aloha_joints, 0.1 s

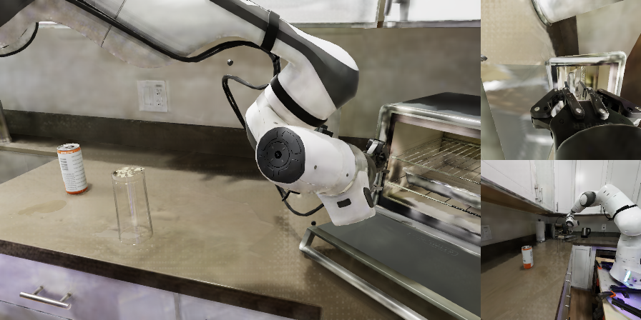R joints -28 39 -16 -88 126 153 -28, 662 -547 150, 87 -32 -38, 31 -24 92, 32. Camera -1 -548 426, 84 39 -37, 42 -91 0
[-0.487, 0.689, -0.282, -1.538, 2.194, 2.677, -0.489, 0.37]

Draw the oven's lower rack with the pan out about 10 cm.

[-0.471, 0.831, -0.294, -1.367, 2.218, 2.735, -0.514, 0.36]
